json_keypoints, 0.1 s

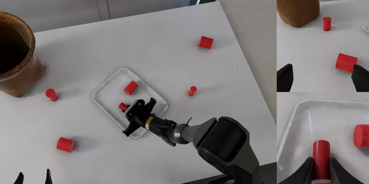R 350 -16 24, 63 52 -58, 63 -77 0, 23. L 172 293 147, 91 -3 -41, -7 -99 -8, 76. Camera 83 -1 901, 35 -7 -93, -20 -98 0
{"right": {"points": [274.4, -78.3, 93.7, 336.3, 0.5, 24.2, 363.4, -32.5, 24.1]}, "left": {"points": [62.0, 296.0, 195.7, 168.4, 245.1, 143.0, 174.8, 340.5, 151.0]}}

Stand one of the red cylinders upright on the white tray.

{"right": {"points": [275.6, -74.4, 129.8, 343.1, -4.9, 58.2, 356.4, -19.8, 59.1]}, "left": {"points": [65.0, 294.5, 205.9, 168.9, 244.6, 147.9, 172.6, 339.3, 150.4]}}
